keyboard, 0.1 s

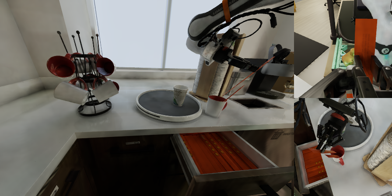R 463 40 429, 61 37 -70, -77 5 -64, 20. Camera 326, 1 41 91, 100 -3 0

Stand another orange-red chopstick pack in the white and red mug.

> a1 f1 x20
